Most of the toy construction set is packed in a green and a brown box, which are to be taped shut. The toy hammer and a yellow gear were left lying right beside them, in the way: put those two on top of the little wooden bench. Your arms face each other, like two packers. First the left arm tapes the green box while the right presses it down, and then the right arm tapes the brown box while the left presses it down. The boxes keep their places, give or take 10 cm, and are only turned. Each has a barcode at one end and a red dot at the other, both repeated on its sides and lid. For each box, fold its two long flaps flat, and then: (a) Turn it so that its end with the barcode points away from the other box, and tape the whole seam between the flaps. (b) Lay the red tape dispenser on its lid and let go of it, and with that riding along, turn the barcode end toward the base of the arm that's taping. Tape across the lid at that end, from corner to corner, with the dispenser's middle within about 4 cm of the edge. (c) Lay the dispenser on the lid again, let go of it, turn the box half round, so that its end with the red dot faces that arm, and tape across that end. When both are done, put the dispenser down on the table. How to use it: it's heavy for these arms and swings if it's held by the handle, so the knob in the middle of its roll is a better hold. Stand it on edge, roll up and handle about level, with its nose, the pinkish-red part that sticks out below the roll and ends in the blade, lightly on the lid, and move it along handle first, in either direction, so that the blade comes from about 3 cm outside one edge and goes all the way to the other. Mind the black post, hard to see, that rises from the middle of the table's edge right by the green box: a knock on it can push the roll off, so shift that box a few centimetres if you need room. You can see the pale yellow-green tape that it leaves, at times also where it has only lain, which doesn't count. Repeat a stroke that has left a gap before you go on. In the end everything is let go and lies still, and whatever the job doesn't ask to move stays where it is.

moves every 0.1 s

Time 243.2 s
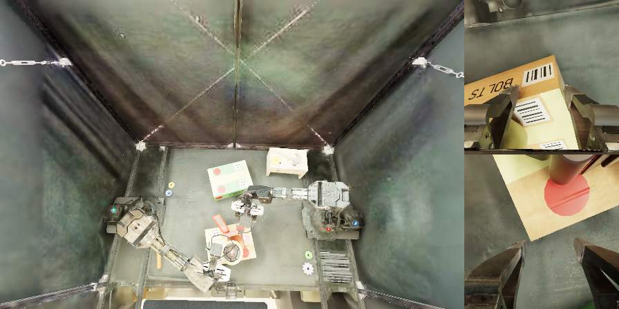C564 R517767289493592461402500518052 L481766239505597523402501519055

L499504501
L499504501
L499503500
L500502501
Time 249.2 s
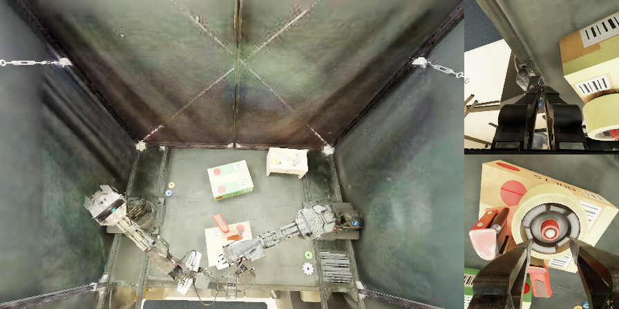C564 R501743252500600500413500451042 L471757231546587481537500593000

R499506499
R499510499
R500513499
R500511500
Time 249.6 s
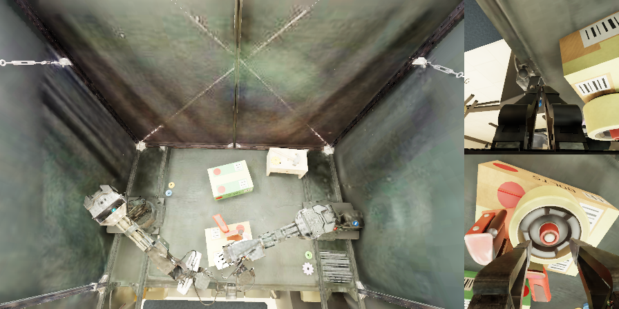C564 R501745252500600500413500450042 L471757231546587481537500593000

R500510500500500500494
R500510500500500500494
R500510500
R500507500
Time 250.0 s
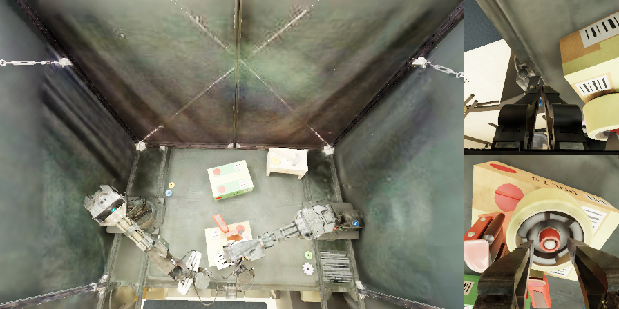C564 R501748251500600500413500450036 L471757231546587481537500593000

R500507500501500499495
R500508500501500499495
R500507500
R500507500
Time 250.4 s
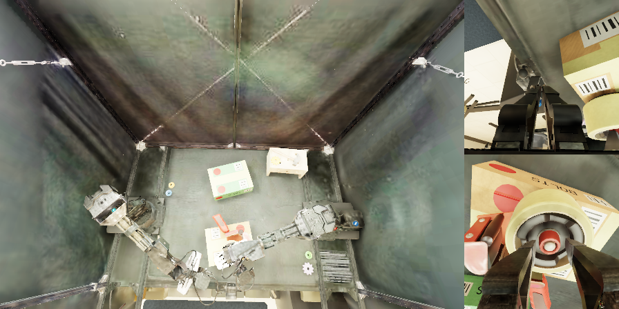C564 R501749251499600500413500450032 L471757231546587481537500593000

R501506500
R500506501
R500506501
R500505500
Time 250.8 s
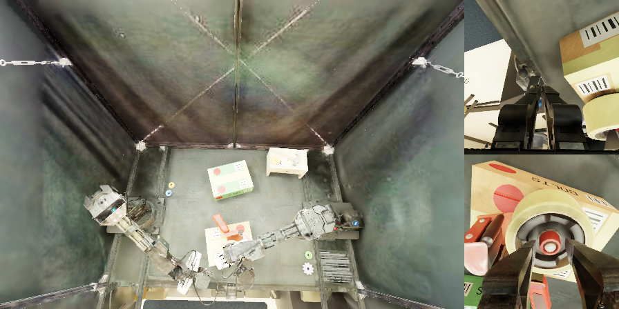C564 R501749251500600500413500450032 L471757231546587481537500593000

R500505500500500499468
R501505500500500499468
R500505500500500500478
R500505500500500499478
R500504501500500500478
R500504500
R500504500
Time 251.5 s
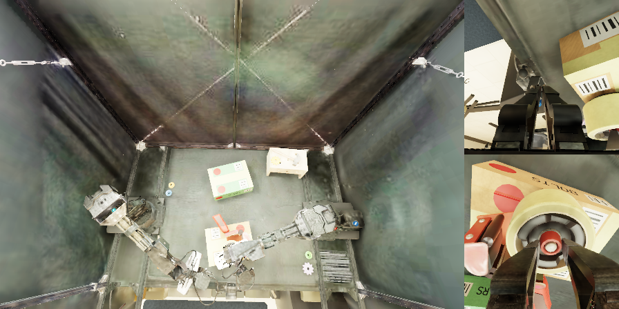C564 R501749251499600500413499450023 L471757231546587481537500593000

R500504500
R500504500
R499504500
R499504500
R500504500
R500505500
R500504500
R500504500
R500504500
R499504500
R499504500
R500504500
R500496500496500497490
R500488499491500494490
R500479498485500494490
R500471498482501495490
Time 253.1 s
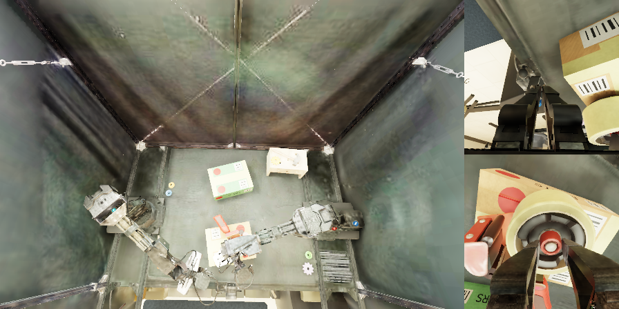C564 R501748251505600492414501450023 L471757231546587481537500593000

R498469498481501503490
R496470499481500510490
R495467501481501516490
R496465501481502519490
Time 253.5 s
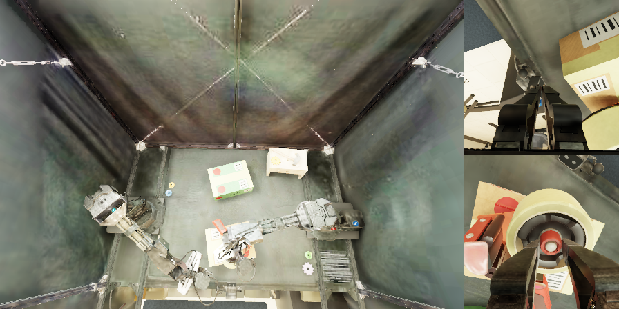C564 R501743250502596472414487450023 L471757231546587481537500593000

R498464500483504521490
R498464500484505521490
R499465499488506523490
R500466499491507524490
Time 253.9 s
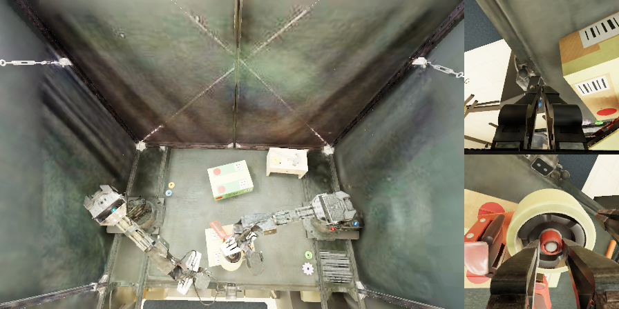C564 R502736250478587456419459458023 L471757231546587481537500593000

R501467499494509524490
R502468498496510524490
R504471496498511524490
R506473493499512524490
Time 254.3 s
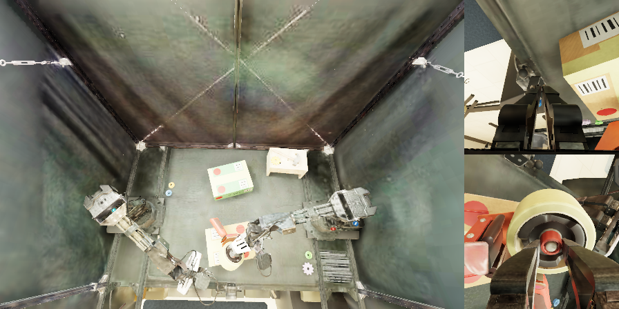C564 R503731250453578459428439468023 L471757231546587481537500593000

R509475492498512523490
R510476493497511523490
R513478493494508524490
R514480492491507524490
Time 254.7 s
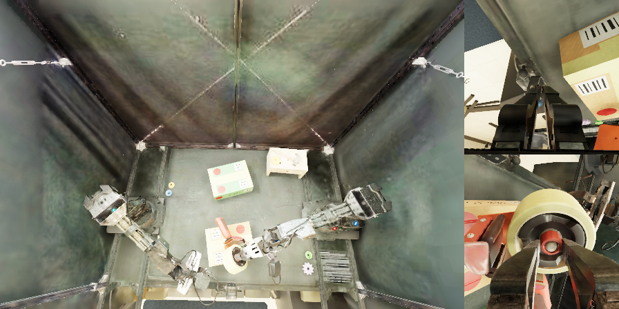C564 R508728247434565463439425476023 L471757231546587481537500593000

R516481492490507524490 L507499508
R517482491489507524490 L514499515
R516483490491505523490 L523499526
R515484491492505521490 L528498531
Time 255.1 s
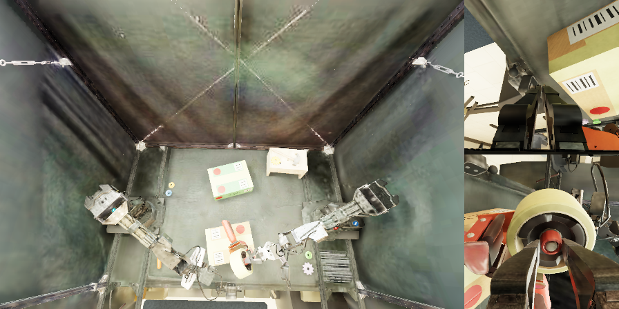C564 R515727243418543462458410488023 L474757235546587481539499592000

R512485494493506518490 L529497530
R513486496493507517490 L529498529
R514487496494507518490 L529501529
R514487495495506518490 L528503530500498500500
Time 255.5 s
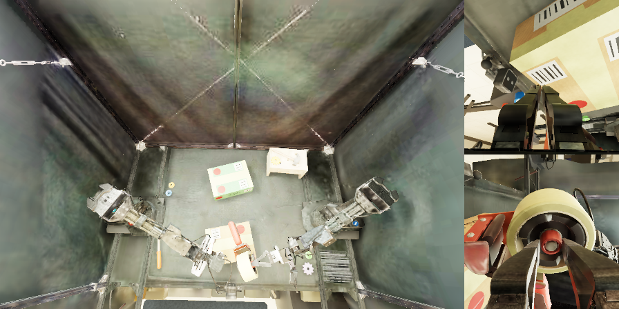C564 R522726240409523465476403496023 L485756247546586481539500592000

R516492493498507520490 L528508529
R516500493501508519490 L525511526
R512502494502507515490 L519511518
R508507496504508514490 L512511510
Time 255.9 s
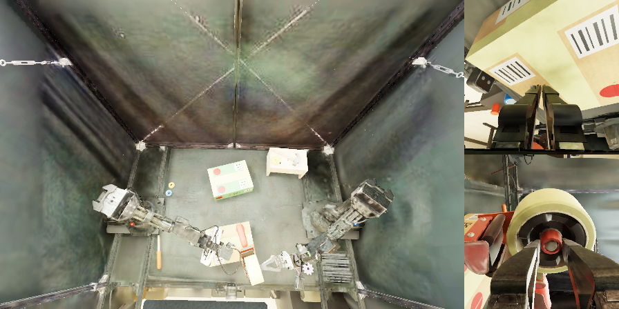C564 R528727237404507472494400497023 L492758255547586482537499593000

R504510499506509514490 L505512503
R502509500506508512490 L503511501
R501506498505505510490 L500510502
R500506499503504507490 L498512503
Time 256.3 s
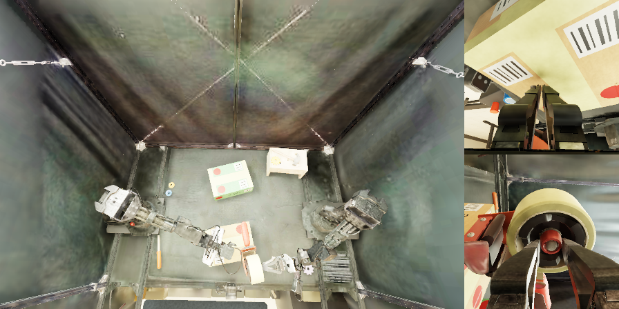C564 R529731237402499480503400491023 L494760255548586481538500593000

R499506500502503506490 L496513503
R500505499502502505490 L495513504
R500501499501501504490 L495512504
R500501498500500504490 L495511504
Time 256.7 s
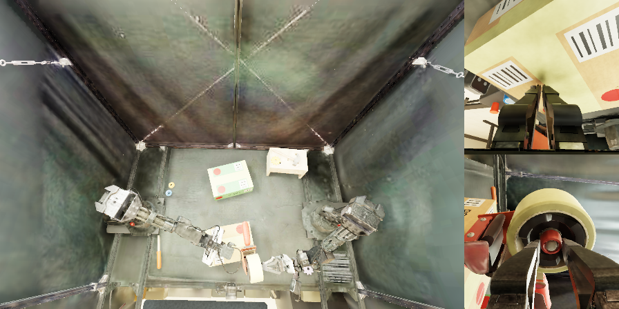C564 R529734238402496483506401488023 L493761255548585481538500593000

R500503498500500503490 L495511504
R500504498 L494512505
R500501498 L495511504
R500498498 L495510503
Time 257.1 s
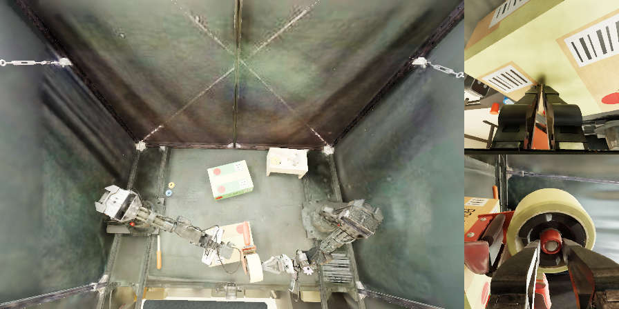C564 R529737238401496484506401488023 L493762255548585481538500593000

R500496498 L497509504
R500496498500500503490 L497508504
R500496498 L496508503
R499496498 L496508503
R499496498 L497507503
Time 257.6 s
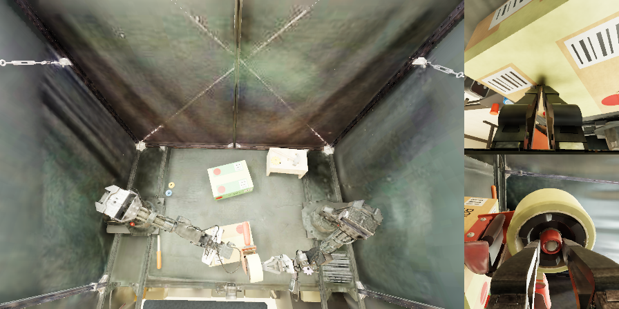C564 R529737238402495484508401487023 L493762255548585481538500593000

R499497498 L497507503
R499497499 L497506502
R499498499 L498506502
R499498499 L497506502
L497505502
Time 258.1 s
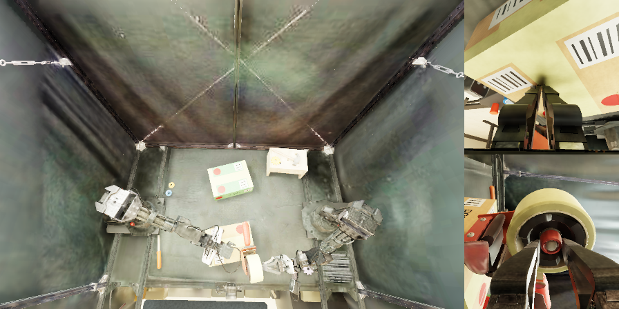C564 R529736237402494483508401487023 L493762255548585481537500593000

L497506502
L497506502
L497506502
L497506502
L497506502
L497506502
R500503502 L497506502
R500505503 L497506502
R500509504 L497506502
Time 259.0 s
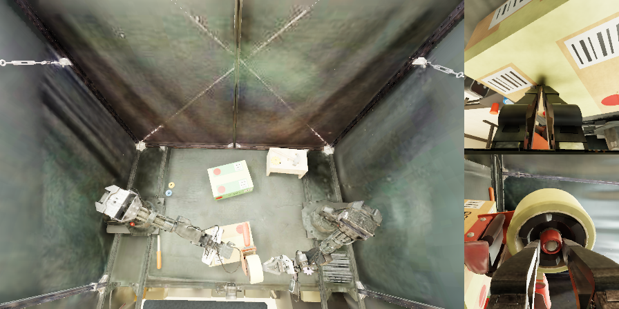C564 R529736237402493483509401488023 L493762255548585481537500593000

R500512506 L497506502
R499513514 L497506502
R498512523 L497506502
R496510535 L497506502
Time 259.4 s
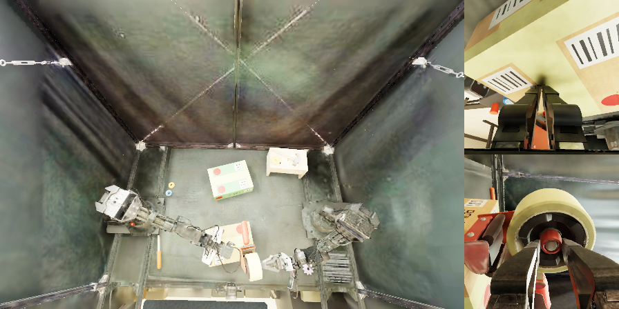C564 R528738240402491481511401490023 L493762255548585481537500593000

R495507544 L497506502
R495508544502502498490 L497506502
R494508549502503497490 L498505502
R495508549502503497490 L498505502
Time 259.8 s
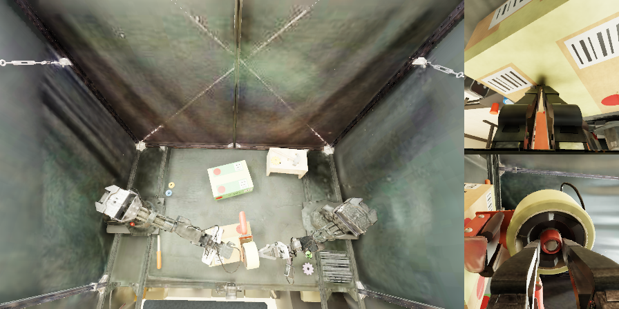C564 R525738251403490480513401490023 L493762255548585481537500593000

R497509544502503496490 L497506502
R497510546502503496490 L497506502
R497509546501502496490 L498505502
R497509543501503496490 L498505502
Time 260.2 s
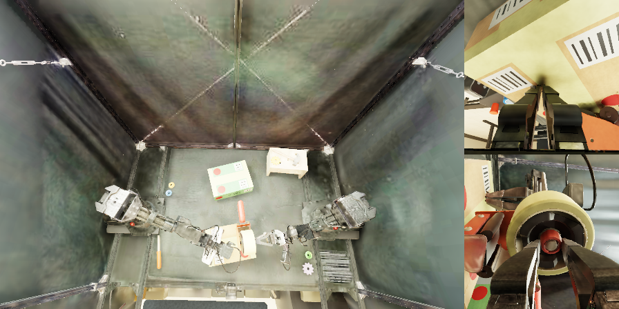C564 R523738264403490479513401490023 L493762255548585481537500593000

R497510546501504496490 L497506502
R498509545501503496490 L497506502
R499509541501503496490 L498505502
R499508542501504496490 L498505502
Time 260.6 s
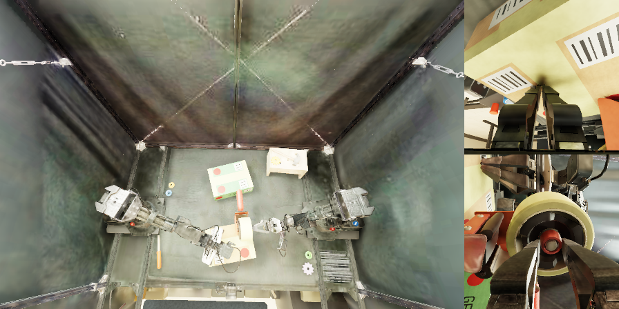C564 R521737275403490480512401489023 L493762255548585480537500593000

R499507536501503496490 L497506502
R499506533501503496490 L497506502
R499505530500504497490 L498505502
R499505523500504497490 L498505502
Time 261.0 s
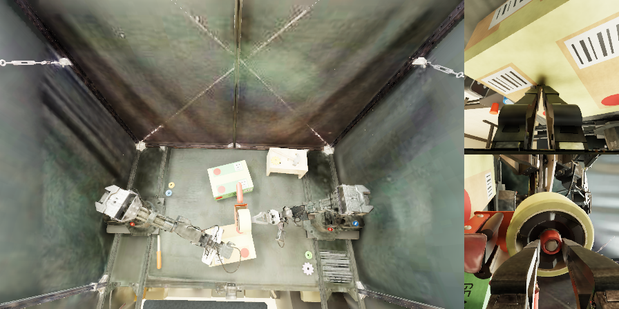C564 R520738284402492480511401488023 L493762255548585480537500593000

R499505519500503498490 L497506502
R499504516 L497506502
R499504517500503498490 L498505502
R498504516500503498490 L498505502
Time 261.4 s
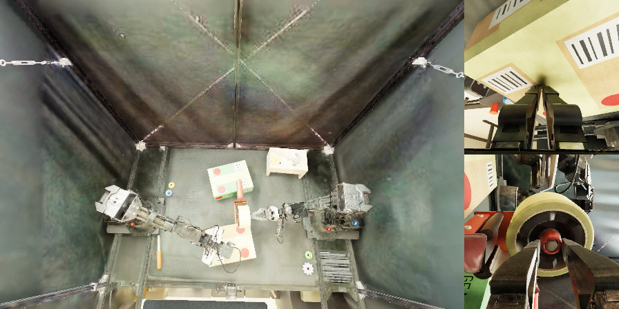C564 R520738289402493481510401488023 L493762255548585480537500593000

R498503514 L497506502
R498502514 L497506502
R498503513 L498505502
R499503510 L498505502
